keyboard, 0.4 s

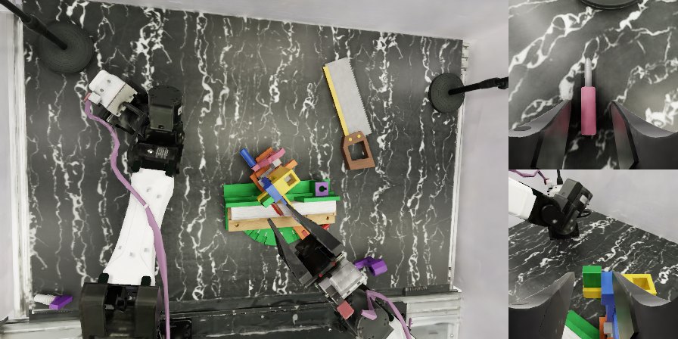R 142 495 -122, -61 -12 79, 79 -1 61, 39. L -172 702 107, -69 50 53, 61 0 79, 40. Camera 723, 18 98 -7, 98 -18 0

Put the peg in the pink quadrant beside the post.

L> d1 f1 w1 x40
